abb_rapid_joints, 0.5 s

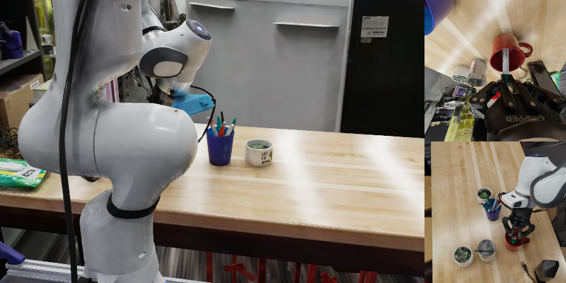R joints 2 2 5 -141 62 150 -107, 527 110 114, 28 47 -84, -86 51 0, 18. Camera -527 -234 529, 91 14 -38, 16 -99 0
MoveAbsJ [1.6,1.6,4.9,-140.5,62.1,150.0,-106.8], vmax, fine, tool0;
g_MoveTo 17.6;

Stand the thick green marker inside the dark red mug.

MoveAbsJ [1.6,1.0,4.9,-140.7,62.1,149.9,-106.6], vmax, fine, tool0;
g_MoveTo 0.4;
